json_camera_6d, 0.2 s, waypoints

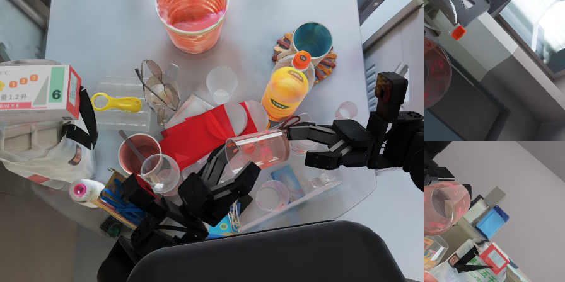R 151 8 643, -98 5 -17, -17 -50 85, 78. L 51 27 615, 67 -73 -8, 38 44 -81, 67. Camera 898, 0 -23 -97
{"right": {"position": [0.151, 0.008, 0.643], "rotation": [0.046, -0.865, -0.500, -0.173, -0.500, 0.848], "gripper": 0.078}, "left": {"position": [0.051, 0.027, 0.615], "rotation": [-0.632, -0.518, -0.577, 0.381, 0.441, -0.813], "gripper": 0.067}}

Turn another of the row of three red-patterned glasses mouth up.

{"right": {"position": [0.158, 0.004, 0.649], "rotation": [-0.001, -0.842, -0.540, -0.153, -0.533, 0.832], "gripper": 0.079}, "left": {"position": [0.054, 0.023, 0.615], "rotation": [-0.574, -0.541, -0.614, 0.411, 0.459, -0.788], "gripper": 0.054}}
